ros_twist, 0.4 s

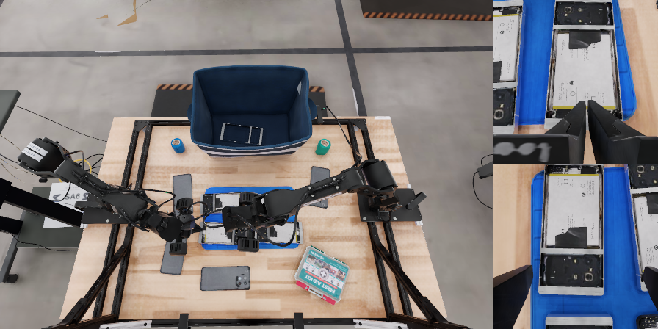R -86 35 92, 2 42 -91, 100 -4 0, 79. L -95 176 62, -3 -65 -76, -100 4 1, 0. Camera -254 8 928, 42 1 -91, 0 -100 -1

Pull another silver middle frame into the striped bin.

right_twist: {linear: {x: -0.020, y: 0.003, z: -0.043}, angular: {x: -0.05, y: 0.01, z: 0.00}}
right_gripper: {position: 0.080}
left_twist: {linear: {x: 0.000, y: 0.001, z: -0.001}, angular: {x: 0.00, y: 0.00, z: 0.00}}
left_gripper: {position: 0.000}
